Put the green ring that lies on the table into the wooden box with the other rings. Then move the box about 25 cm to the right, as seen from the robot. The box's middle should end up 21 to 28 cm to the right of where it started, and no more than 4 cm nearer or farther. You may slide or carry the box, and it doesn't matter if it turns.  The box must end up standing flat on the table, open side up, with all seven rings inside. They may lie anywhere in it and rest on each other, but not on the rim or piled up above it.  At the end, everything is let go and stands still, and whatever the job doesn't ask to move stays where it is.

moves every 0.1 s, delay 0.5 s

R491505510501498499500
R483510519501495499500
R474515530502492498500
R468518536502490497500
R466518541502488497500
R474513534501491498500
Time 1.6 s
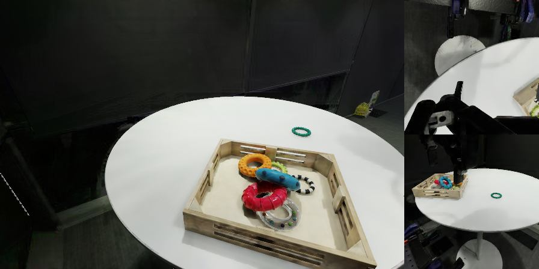C529 R641536341475596489422473444088e679447233

R474512535502490498500
R473512537502489498500
R469514540503487497500
R474511534502489498500
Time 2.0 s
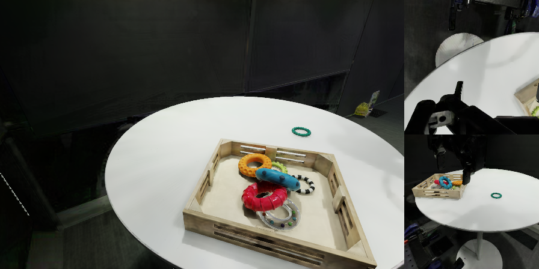C529 R635540347477597490425476439088e678445240

R472513535503488497500
R471514538503487497500
R467515541504486497500
R472513534503489498500
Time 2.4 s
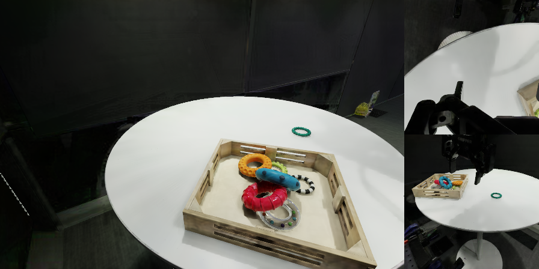C529 R628544355481598490430479432088e673441252

R471514536503488498500
R471515538503487498500
R467515541504485497500
R472513535503488498500
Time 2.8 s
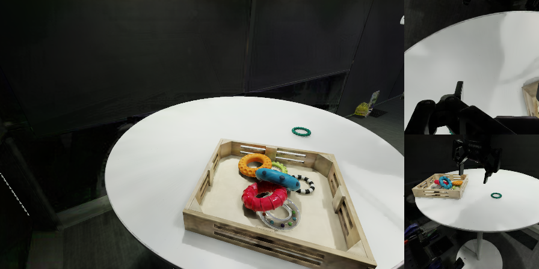C529 R621548363486599491438484423088e666439263

R470514536503488498500
R469515538503488498500
R467516541504487498500
R472513535503489498500
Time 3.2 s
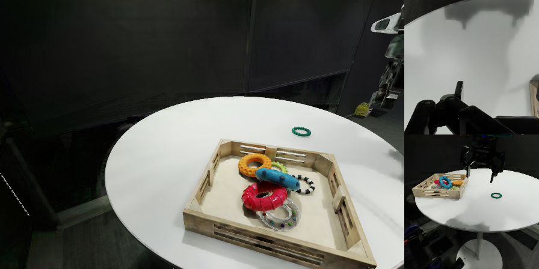C529 R613553373490599493448489415088e657439274

R470515536503489498500
R469515538503489498500
R465516541503488498500
R471514535502491499500
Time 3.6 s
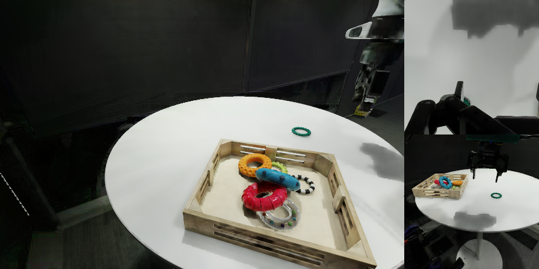C529 R606557380494600495456492410088e650440282

R470517536502492499500
R470519537502492500500
R468521538502492500500
R473517532502494500500
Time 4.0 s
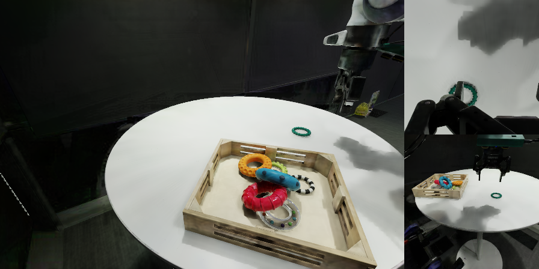C529 R599561388498600497466496406088e642443290

R477520528502496500500
R482521523501497501500
R484520520
R486518518
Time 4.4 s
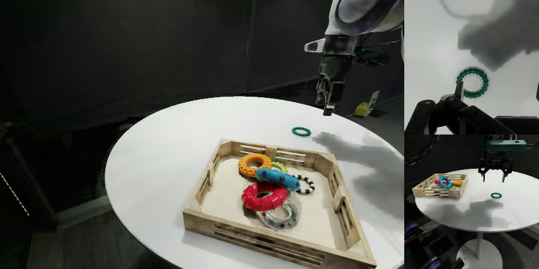C529 R591566397500600498474499404088e634449298

R488514516
R491512513
R492510511501499503500
R494509509501499503500
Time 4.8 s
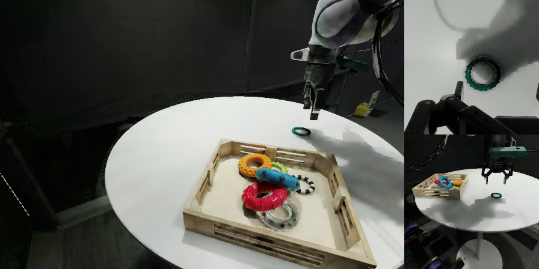C529 R587572402502600499476499403088e628453303

R494509508501499503500
R494509508
R494508507
R495506507
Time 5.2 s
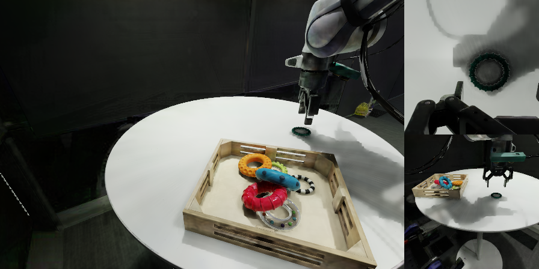C529 R585577404502600499476499403088e626456307

R495503507
R495501507
R495500507
R495500506
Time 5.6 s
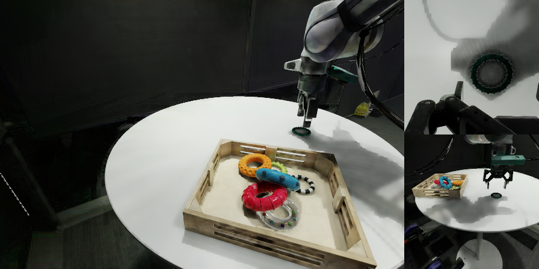C529 R585579404502600499476500403088e625457307

R496500506
R497500504
R498500502
hold
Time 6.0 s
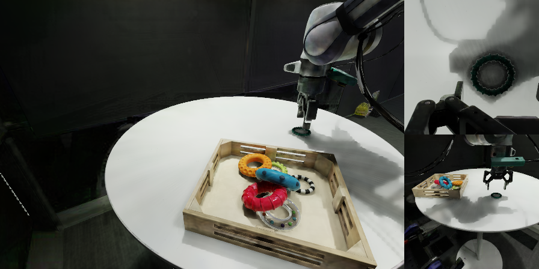C529 R585580405502600499476500403088e625458308

hold
hold
hold
hold
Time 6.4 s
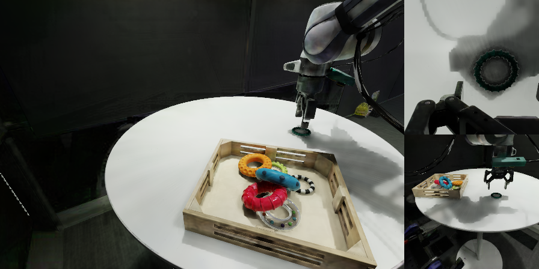C529 R584580406500600500477500403088e625458309

R503506499
R505512498
R506513497
R506515496
R505513495
R504512495
R503510495
R502510495
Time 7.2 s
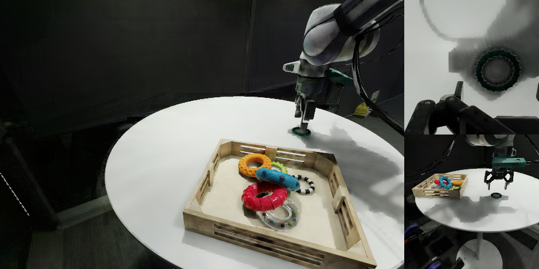C529 R584582406500600500477500403088e624459309

R502510495
R502509496
R502506496
R502504496
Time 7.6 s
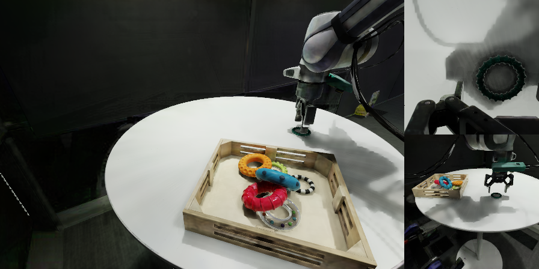C529 R585585406500600500477500403088e624460311

R502502496
R502501496
R502500496
R502500496
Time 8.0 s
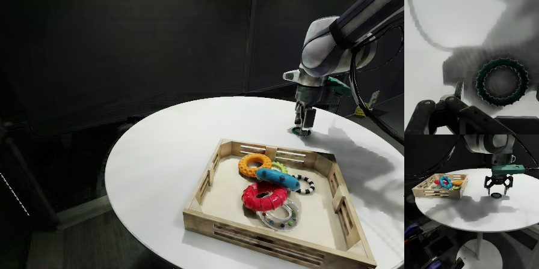C529 R585588406500600500477500403088e623461311

R502500496
R501499496
R501498497
R500497497
R500497498
R500497498
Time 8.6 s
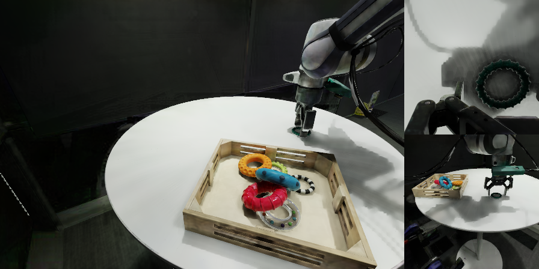C529 R585589406500600500477500403088e623461312

R501497499
R501498499
hold
hold
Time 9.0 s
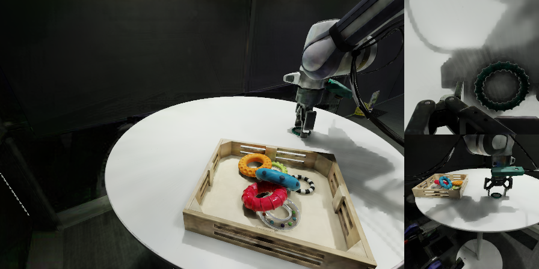C529 R585590406500600500477500403088e623461312

hold
hold
hold
R500501501500500500460
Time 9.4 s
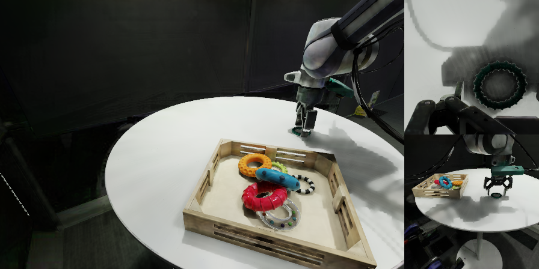C529 R585589405500600500477500403088e623461311

R500501501500500500460
R500501501500500500460
R499501501500500500460
R499501500500500500460
R499501500500500499460
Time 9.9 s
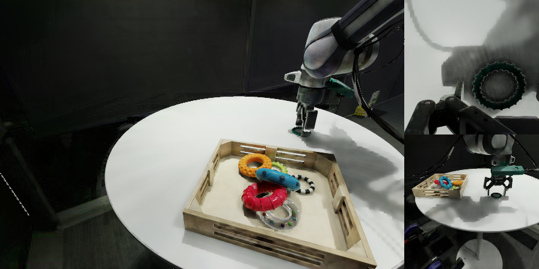C529 R585589405500600500477500403086e624460311

R500501501500500499460
R500501501500500499460
hold
hold
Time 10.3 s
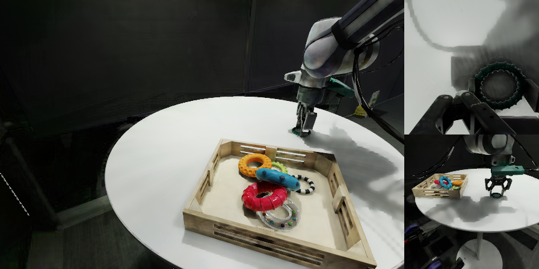C529 R585589405499600500477500403062e624460311

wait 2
R495488497
R490476494
R475462483
R463451473
R459454467
R460462466
R465471467
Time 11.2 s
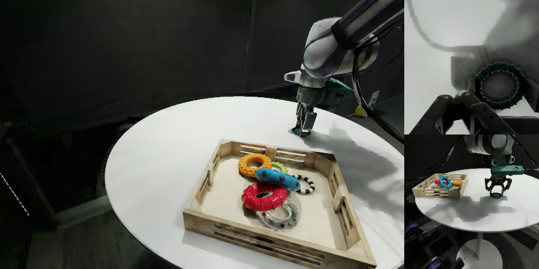C529 R585588405499600500477500403062e624460310

R479482476499502498490
R480485476499502498490
R478484476499503498490
R473482473500503498490
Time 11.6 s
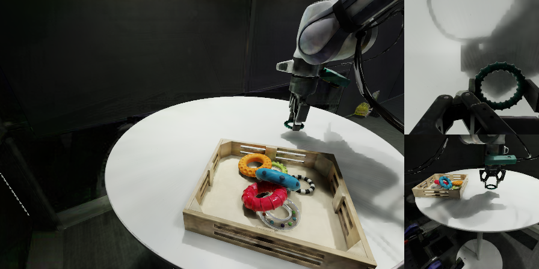C529 R573578399499600500479500402062e623457305

R477482477500502498490
R475481476
R474481476500502498490
R471479475500502497490
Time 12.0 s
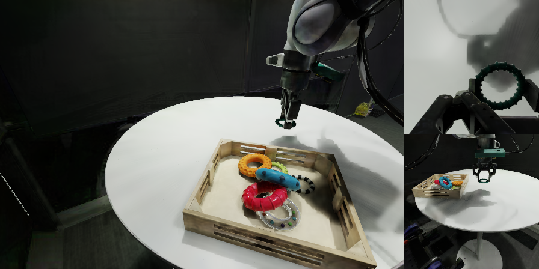C529 R563573392498600500479499402062e622454301

R477482479500502497490
R476482479500502497490
R475482479500503498490
R471480476500503498490
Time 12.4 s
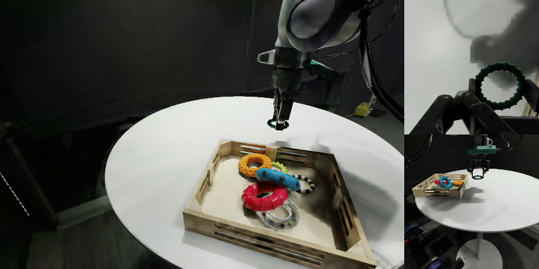C529 R553569384498600500479499402062e621453298

R477483481500502498490
R475482480500502497490
R476483481500502497490
R476484482501502497490
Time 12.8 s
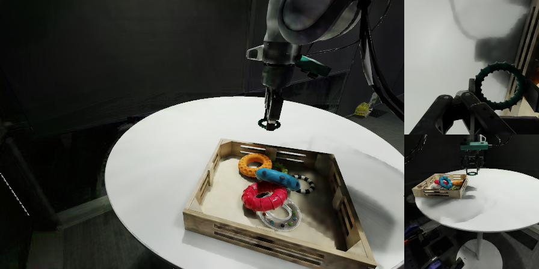C529 R544566378498600500479499402062e619453296

R478486484501502497490
R485490489501502497490
R488492492501502497490
R490494495501503497490
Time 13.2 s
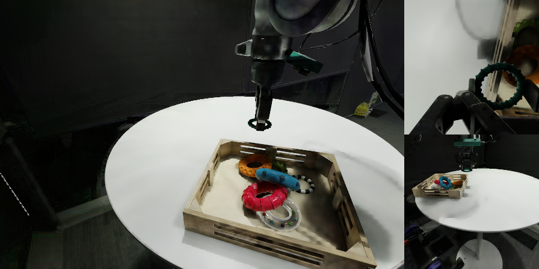C529 R535562371498600499479498402062e618453294

R491494495500503497490
R492495496500502497490
R492495496501502497490
R492496497501502497490
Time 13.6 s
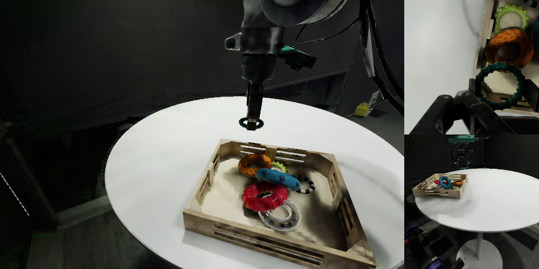C529 R528558366497600499479499402062e616453292

R493496497501502497490
R493496497501502497490
R496497499501502497490
R498498500501502497490
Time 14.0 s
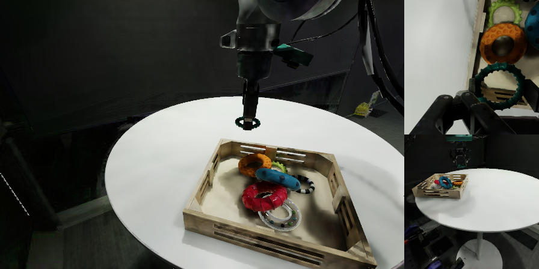C529 R525557364498600499479499402062e616453292

R500498501501502497490
R501498502500502497490
R500498501
R500499501
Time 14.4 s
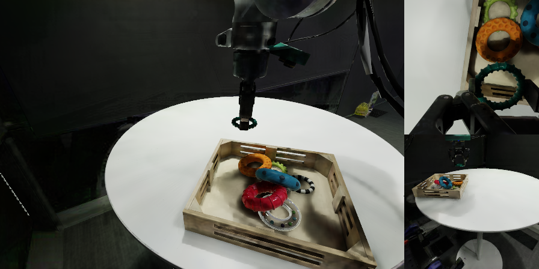C529 R523556362497600499479499402062e615454291

hold
hold
hold
hold
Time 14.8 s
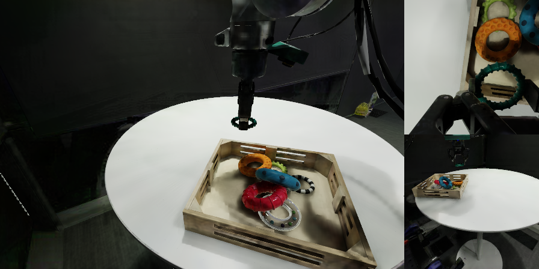C529 R523555362499600499478499402062e614454291

hold
R495504491
R489509482
R482515472500501500490
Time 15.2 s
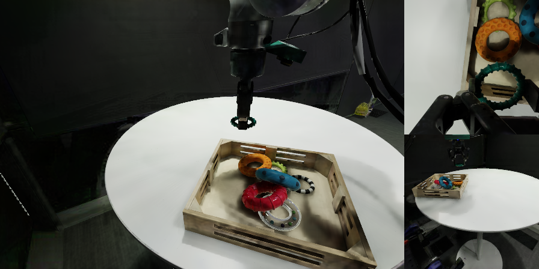C529 R522555362500600499477499403062e613455291

R478521465
R479522467
R482530472
R485537478
R489538484502501502490
R493541490502501502490
R496539494
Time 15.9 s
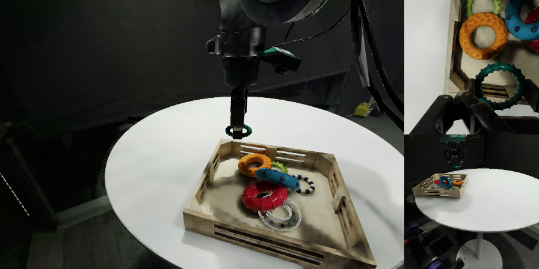C529 R518559354502600498477499403062e611456290

R498536497
R499530499501500503490
R499525500501500503490
R499520499500500503490
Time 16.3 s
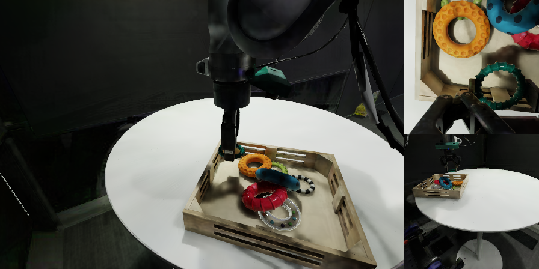C529 R513568347502600499476499403062e607458289

R499516499500500503490
R499512499500500503490
R499511499500500503490
R499511498500500503490
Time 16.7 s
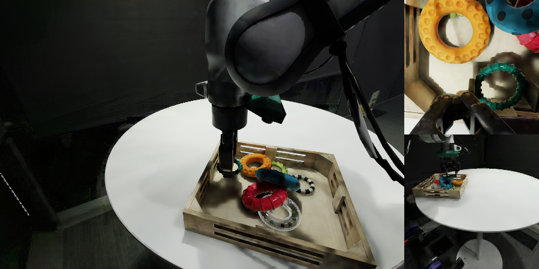C529 R512579346503600500476500403061e604461290

R499511498500500503490
R499512498500500504490
R499509499500500504490
R500506499500500503490
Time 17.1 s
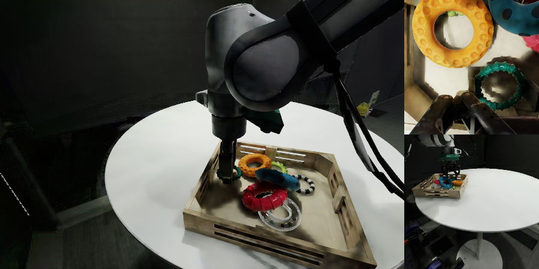C529 R512584347503600500476501403061e602463291

R500503498500500503490
R500502498500500503490
R500501498500500503490
R500501498500500503490
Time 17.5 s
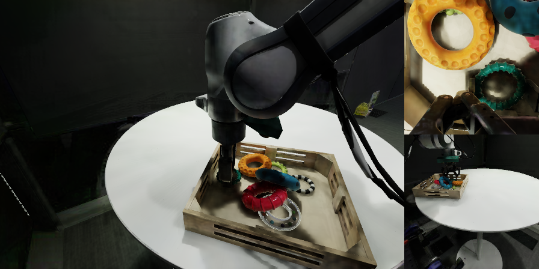C529 R512586346503600500476501403061e601464291

R501501498
R502500499
R502498499
R502497499
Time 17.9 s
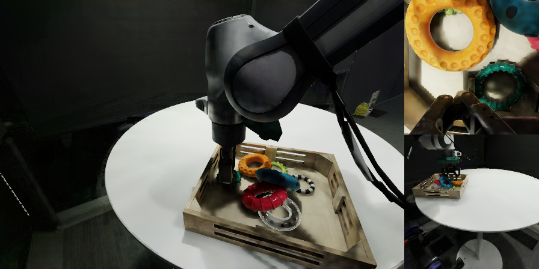C529 R512587346503600500476501403061e601464291

R502497499
R501497498
R500498499
hold
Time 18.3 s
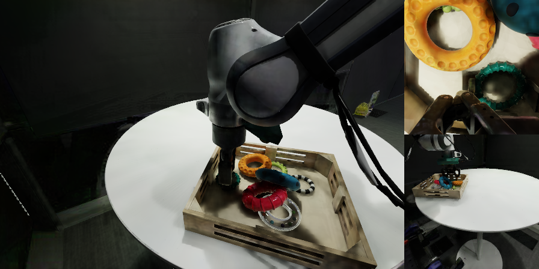C529 R512588346501600501476501403061e601464292

hold
hold
hold
R500501500499500500514
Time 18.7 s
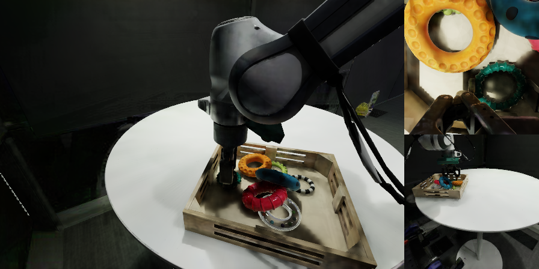C529 R512587346500600500476500403061e602464292

R500500500499500500512
R500489500499500500512
R500477500499500500506
R501457500
R503441499
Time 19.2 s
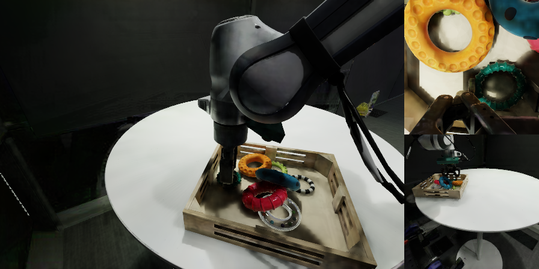C529 R512587346500600500476500403061e602463292

R519435503
R534436507499501499500
R548456510500502498500
R556475511500503498500
